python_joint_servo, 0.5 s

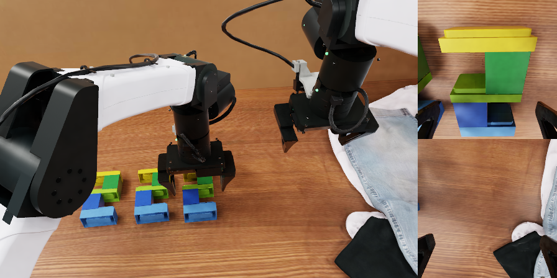R joints 3 96 83 -66 0 0, 344 -227 163, 17 1 -98, 6 -100 0, 93. L joints -36 138 117 -71 2 -37, 366 -25 41, -6 -1 -100, 2 -100 1, 92. Camera -56 -36 543, 75 -3 -66, -6 -100 -3
right.servo_j([0.060, 1.670, 1.441, -1.155, -0.003, -0.001])
right.gripper.move(0.093)
left.servo_j([-0.628, 2.404, 2.040, -1.245, 0.038, -0.643])
left.gripper.move(0.092)

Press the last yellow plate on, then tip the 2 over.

left.servo_j([-0.626, 2.400, 2.029, -1.263, 0.039, -0.640])
left.gripper.move(0.093)
